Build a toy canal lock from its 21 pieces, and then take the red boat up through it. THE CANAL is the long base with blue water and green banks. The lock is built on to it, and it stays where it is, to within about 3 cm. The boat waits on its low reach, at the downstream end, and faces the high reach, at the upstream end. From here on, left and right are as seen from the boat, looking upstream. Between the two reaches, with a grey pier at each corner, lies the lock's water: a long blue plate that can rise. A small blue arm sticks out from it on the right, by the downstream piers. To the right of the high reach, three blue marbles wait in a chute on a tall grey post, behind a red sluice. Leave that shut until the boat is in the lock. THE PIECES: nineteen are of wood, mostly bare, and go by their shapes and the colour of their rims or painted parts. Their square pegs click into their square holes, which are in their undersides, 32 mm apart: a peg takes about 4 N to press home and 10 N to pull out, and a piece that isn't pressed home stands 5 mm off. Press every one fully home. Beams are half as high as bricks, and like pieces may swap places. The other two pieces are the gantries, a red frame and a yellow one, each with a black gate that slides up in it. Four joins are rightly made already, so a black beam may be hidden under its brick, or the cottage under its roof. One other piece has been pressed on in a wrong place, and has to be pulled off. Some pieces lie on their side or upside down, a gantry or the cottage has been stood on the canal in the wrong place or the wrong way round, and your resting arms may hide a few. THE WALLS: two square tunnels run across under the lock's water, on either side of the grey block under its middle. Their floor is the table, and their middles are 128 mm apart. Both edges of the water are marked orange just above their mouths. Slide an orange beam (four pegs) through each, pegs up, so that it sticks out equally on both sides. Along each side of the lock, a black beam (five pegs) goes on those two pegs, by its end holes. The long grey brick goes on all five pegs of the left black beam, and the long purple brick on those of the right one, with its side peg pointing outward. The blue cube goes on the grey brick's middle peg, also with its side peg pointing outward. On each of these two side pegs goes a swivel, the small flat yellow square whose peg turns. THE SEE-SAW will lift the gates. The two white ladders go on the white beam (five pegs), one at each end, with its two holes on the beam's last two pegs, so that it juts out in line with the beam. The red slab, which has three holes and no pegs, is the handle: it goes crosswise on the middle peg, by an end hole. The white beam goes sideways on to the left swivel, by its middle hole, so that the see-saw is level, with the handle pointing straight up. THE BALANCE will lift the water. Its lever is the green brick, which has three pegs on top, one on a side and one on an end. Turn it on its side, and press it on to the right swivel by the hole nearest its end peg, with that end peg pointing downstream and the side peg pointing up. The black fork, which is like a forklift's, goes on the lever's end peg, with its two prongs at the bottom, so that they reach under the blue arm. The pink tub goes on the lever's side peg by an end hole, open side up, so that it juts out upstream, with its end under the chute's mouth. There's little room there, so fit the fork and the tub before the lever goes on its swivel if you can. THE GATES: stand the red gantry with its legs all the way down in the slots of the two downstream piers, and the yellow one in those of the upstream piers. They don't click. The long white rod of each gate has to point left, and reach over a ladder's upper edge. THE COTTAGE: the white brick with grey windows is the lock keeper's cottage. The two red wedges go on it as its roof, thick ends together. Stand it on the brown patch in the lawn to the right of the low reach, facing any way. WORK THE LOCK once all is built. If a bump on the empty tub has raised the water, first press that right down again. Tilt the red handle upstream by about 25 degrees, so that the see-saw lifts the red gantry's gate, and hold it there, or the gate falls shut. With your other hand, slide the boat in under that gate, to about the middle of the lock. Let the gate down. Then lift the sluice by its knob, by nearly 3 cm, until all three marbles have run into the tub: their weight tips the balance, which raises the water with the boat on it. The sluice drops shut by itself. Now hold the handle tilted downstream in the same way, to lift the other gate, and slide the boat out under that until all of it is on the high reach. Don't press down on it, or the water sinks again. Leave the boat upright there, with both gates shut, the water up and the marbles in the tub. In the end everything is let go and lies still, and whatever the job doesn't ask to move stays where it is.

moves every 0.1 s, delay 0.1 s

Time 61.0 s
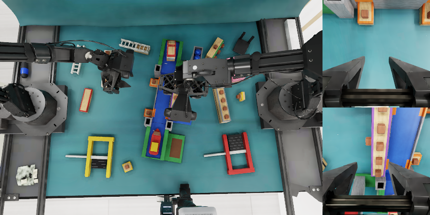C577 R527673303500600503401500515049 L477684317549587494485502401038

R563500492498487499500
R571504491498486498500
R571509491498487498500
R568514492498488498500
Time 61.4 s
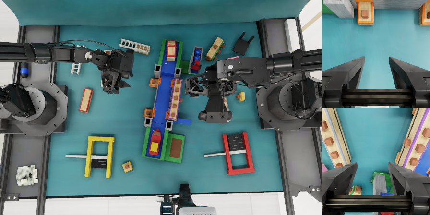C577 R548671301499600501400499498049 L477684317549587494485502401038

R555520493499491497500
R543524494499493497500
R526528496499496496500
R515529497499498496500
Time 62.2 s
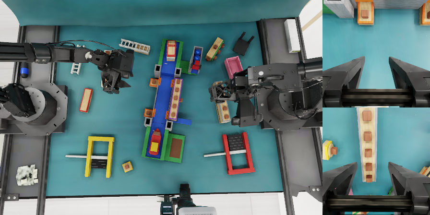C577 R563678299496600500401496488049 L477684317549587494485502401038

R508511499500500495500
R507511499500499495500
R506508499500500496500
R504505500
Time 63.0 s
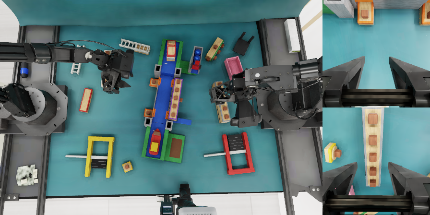C577 R564681299501600500401501488049 L477684317549587494485502401038

hold
R500509500
R500517500
R500523500
R500525499
R500522499
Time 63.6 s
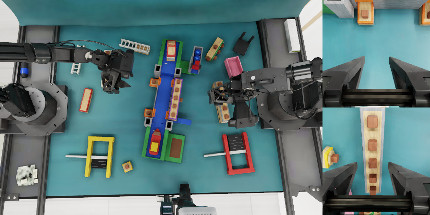C577 R564688299501600500401501489049 L477684317549587494485502401038

R500517500
R500509500
R500504500
hold
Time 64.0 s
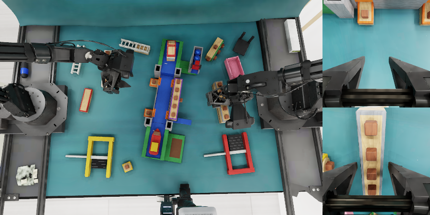C577 R564692298501600500401501488049 L477684317549587494485502401038

hold
hold
hold
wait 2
R500499500500500500467
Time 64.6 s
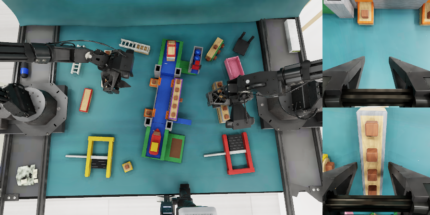C577 R564692299501600500401501488043 L477684317549587494485502401038

R500499500500500500467
R499499500500500500479
R500500500500500500486
R499499500500500500486
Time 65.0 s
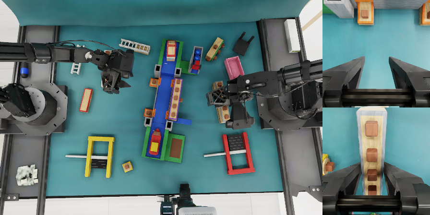C577 R565692298501600500401501488031 L477684317549587494485502401038

R499499500500500500486
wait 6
R499488500 L491495499
R500477500 L483490499500499500500
R491462500 L469490495
R483453501 L461492491
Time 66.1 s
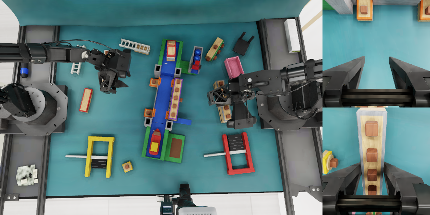C577 R564684299502600500401502488031 L470682316549587494486501401038

R476440501500501501490 L455497487
R473432501 L454500485
R477425501500502501490 L458503485
R482422501 L463504485
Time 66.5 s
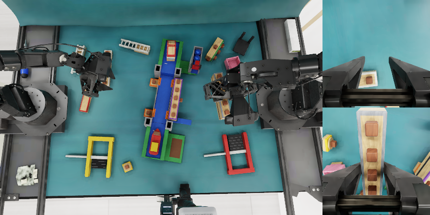C577 R556662299503600500401503490031 L455681312549587495486502401038

R479423502500503502490 L472505488
R474425503500504502490 L478505490
R455448505501507502490 L487505493
R438470507501508501490 L494503496
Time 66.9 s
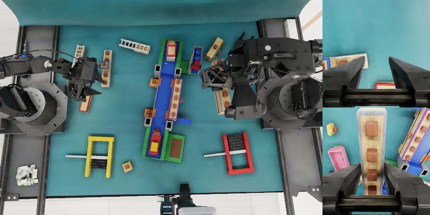C577 R547641300502600500400502494031 L449682310550587495486502401038

R427488508501509501490 L497503498
R424495509501509501490 L498502499
R429497509502509501490 L498502498
R434497509502509501490 L498502498
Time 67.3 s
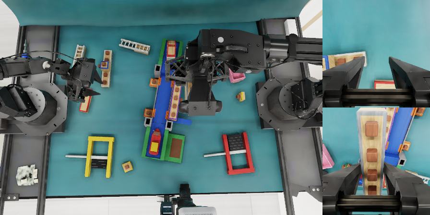C577 R521639301503600501400503505031 L449682309550587495486502401038

R439507509502509502490 L499502499
R441518509502509502490
R455539508501507502490
R468553507501506503490
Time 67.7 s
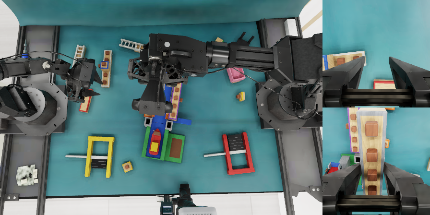C577 R501648303504600503401504515031 L448682309549587495486502401038

R479558507501504504490
R488558505501503502490
R495550504
R499542504
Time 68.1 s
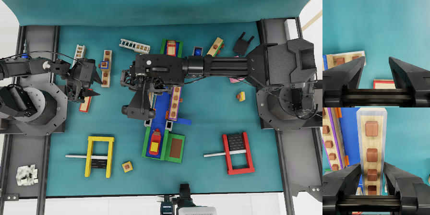C577 R496672304503600504402502518031 L448683309549587494485502401038

R500530504
R500521504
R500509503
R499500504
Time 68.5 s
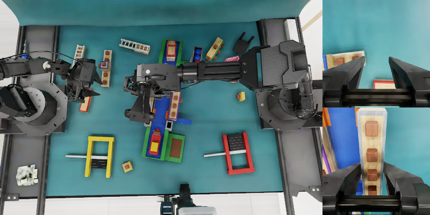C577 R496681304503600504402502518031 L448683309549587494485502401038

R499494503
R500494504
R500494503
R500494504
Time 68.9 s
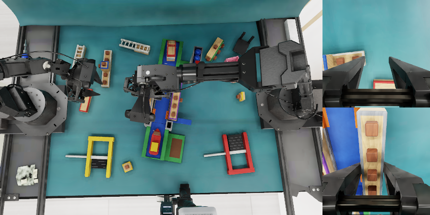C577 R496681304503600504402502518031 L448683309549587494485502401038

R500494502
R499492502
R499492502
R499493502
R499493502
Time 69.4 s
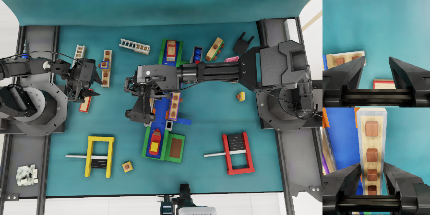C577 R496681304503600504402502519031 L448683309549587494485502401038

R499495501
R500497500
hold
hold
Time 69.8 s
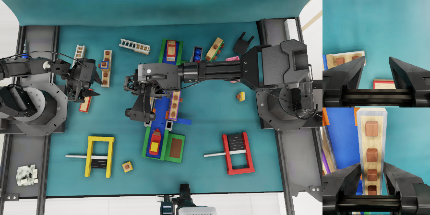C577 R496680305502600504402501519031 L448683309549587494485502401038

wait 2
R500503500
R500505501
R500507501
R500509501500501501490
R501509501
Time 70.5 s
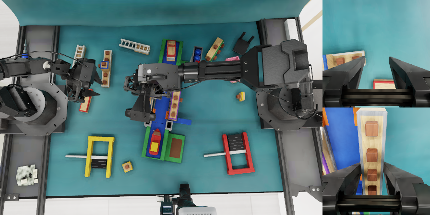C577 R495681305501600504402500519031 L448683309549587494485502401038

R501510500
R501507499
R501507497
R501506497
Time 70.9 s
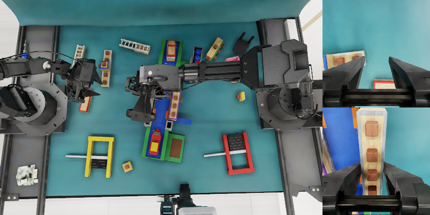C577 R496683305500600504402500520031 L448683309549587494485502401038

R501504498
R501503499
R500502499
R500502499
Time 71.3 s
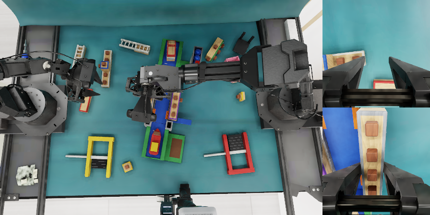C577 R496684304501600504402500520031 L448683309549587494485502401038

R500502499
R500502499
hold
R500502499
R500502499
R500502499
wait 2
R500501498500499499490
R500501497
R499502497
R498502498
R499501499
R500502501
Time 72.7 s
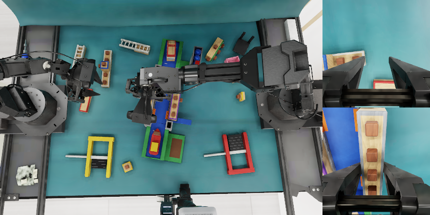C577 R496684303501600504402500519031 L448683309549587494485502401038

R499502501
R499502501
R500502501
hold
hold
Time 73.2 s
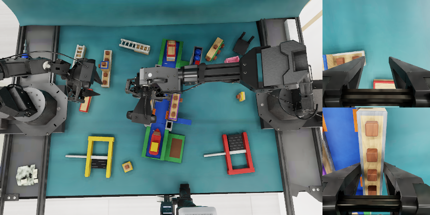C577 R496684304501600504402500519031 L448683309549587494485502401038

hold
hold
hold
hold
hold
R500501501
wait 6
R500500501
hold
R501501501
R501501501
R501502501
R501503501
R502504501
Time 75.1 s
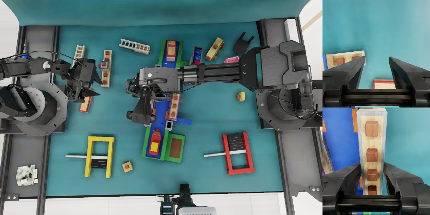C577 R496684304501600504402500519031 L448683309549587494485502401038

R502504501
R503505501
R504506501
R504506501
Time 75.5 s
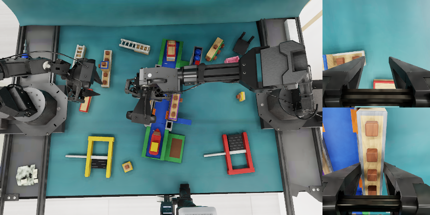C577 R495685304500600504402499519031 L448683309549587494485502401038

R504505501
R504504501
R503504501
R503504501
R503504501
R503503501
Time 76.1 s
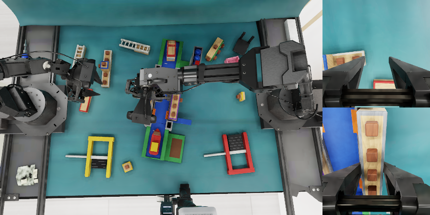C577 R496685304500600504402499519031 L448683309549587494485502401038

R503503501
hold
hold
hold
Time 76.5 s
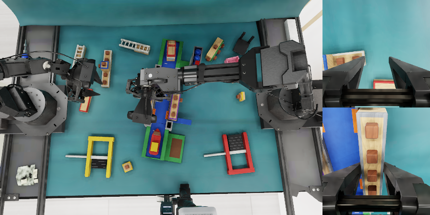C577 R496686304501600504402500519031 L448683309549587494485502401038

hold
R500498503503500500490
R499498506505500500490
R499498501504500500490
R498498494502499501490
R498498491
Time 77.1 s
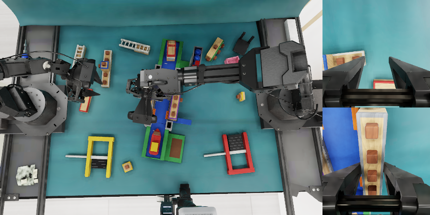C577 R496686305501600507402500519031 L448683309549587494485502401038

R499499492500499500490
R500499496
R500499501500500500490
hold
R498498500
R498499498
R498499497
R498499497
R498499498
R498499498
R498499499
R498499498
R498499499
R499498499
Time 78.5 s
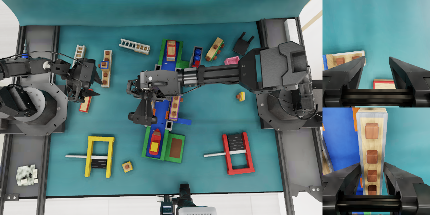C577 R496686304502600508402500518031 L448683309549587494485502401038

R498498499
R499498499
R499498499
R499498499
R499498499
R499499499
hold
R499499499
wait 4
R499499499
R499498499501499502490
R500498499
R501499499
R501498499
R502497500
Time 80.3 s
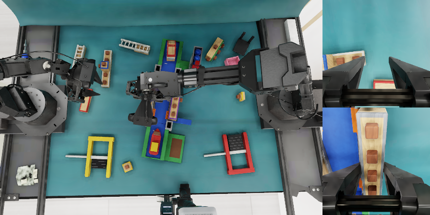C577 R496686304500600509402499517031 L448683309549587494485502401038

R502497500
R502498500
R501498500
R501498500
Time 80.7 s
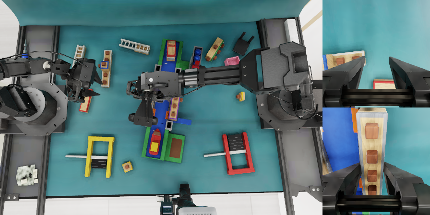C577 R496686304500600509402498517031 L448683309549587494485502401038

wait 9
R500501500499501499490
R500502500
R499502500
R499502500
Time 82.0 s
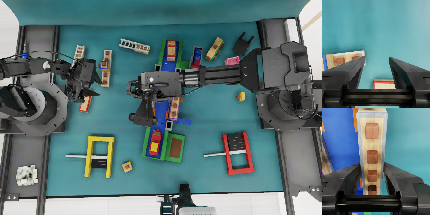C577 R496686304500600508402499518031 L448683309549587494485502401038

R499504500
R500504500
R500505500
R500505500
R500505500
R500505500
R500505500
R500505500
R500505500
R500505500
R500504500
R501504500
R501504500
R501503500
hold
R501502499
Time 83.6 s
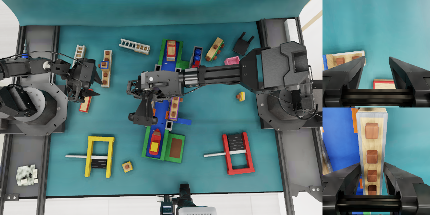C577 R496687304500600508402499519031 L448683309549587494485502401038

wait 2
R501504501498500499490
R501507500496500499490
R504513500496500498490
R505516500498500497490
R506519499499500496490
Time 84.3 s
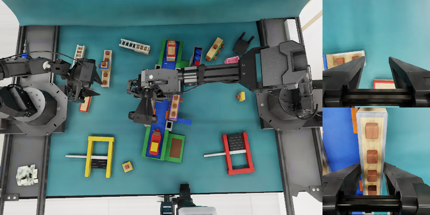C577 R496688304500600505402499519031 L448683309549587494485502401038

R508521500499500496490
R509523499499500495490
R509525499499500494490
R509524499499500495490
R509524499499500495490
R504511499499500498490
R499497500499500501490
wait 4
R500501500500500500520
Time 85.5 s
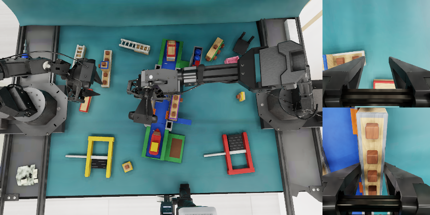C577 R496689304500600504402499519033 L448683309549587494485502401038

R500500500500500500520
R500494500500500500514
R500488500
R499478500
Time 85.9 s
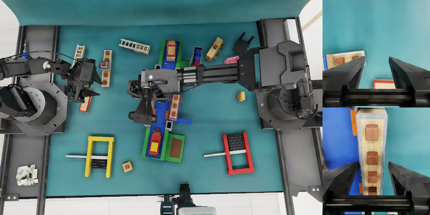C577 R497689304502600504402501519049 L448683309549587494485502401038

R498469500
R496464500
R494462499501499504500
R494469499501499504500
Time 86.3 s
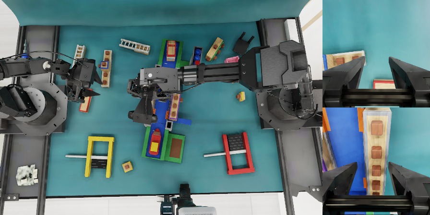C577 R498684304504600504402503519049 L448683309549587494485502401038

R495477499501499504500
R496482500501499504500
R495483500501499504500
R496483501501499503500
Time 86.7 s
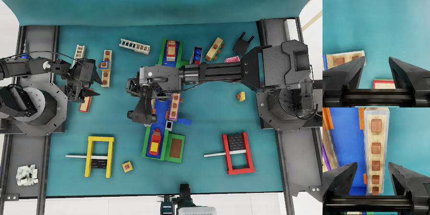C577 R497682303503600504402503519049 L448683309549587494485502401038

R496484500501499503500
R496487500501499503500
R498492501
R499496501
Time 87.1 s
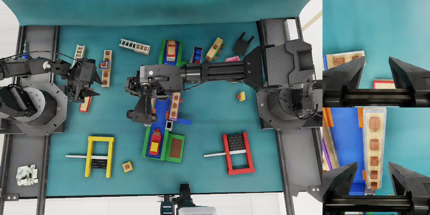C577 R497678303501600505402500518049 L448683309549587494485502401038

hold
hold
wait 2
R501488501500501500500
R502477502501501500500
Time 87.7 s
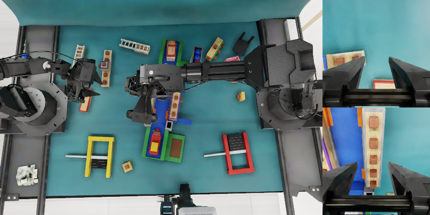C577 R496677304501600505402500518049 L448683309549587494485502401038

R498466494500505502500
R494462485500509505500
R487473462497519511500
R481483442494525516500
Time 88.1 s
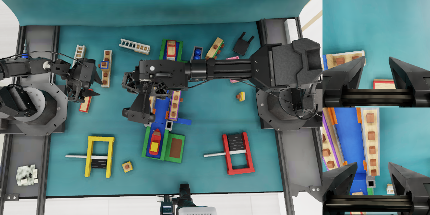C577 R495665299495600505405494531049 L448683309549587494485502401038

R479493428489528518500
R482500425487529517500
R487508426484530515500
R490512428481530514500
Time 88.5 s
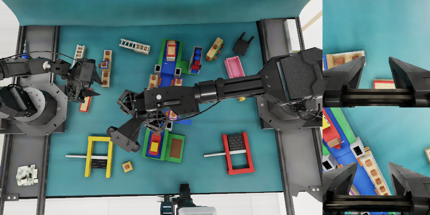C577 R487663273473596497426482565049 L448683309549587494485502401038

R495524431480527511500
R497534435479525510500
R499541444481521507500
R501546453483518505500
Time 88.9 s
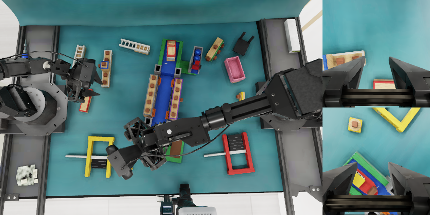C577 R484670249457589484452492588049 L448683309549587494485502401038

R496550470489512501500
R491553483495507499500
R490547494499503498500
R489536497
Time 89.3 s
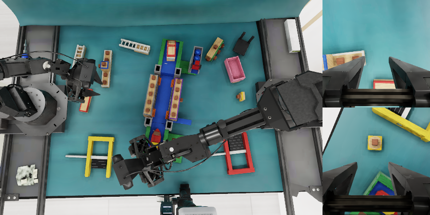C577 R482682240453586480461500592049 L448683309549587494485502401038

R492525500
R496518501
R498513502
R499513502
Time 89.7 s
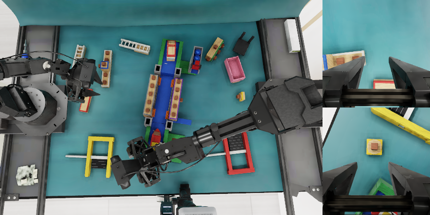C577 R481685239453586480461500592049 L448683309549587494485502401038

R500513502
R500513502
R500510502
R500506502
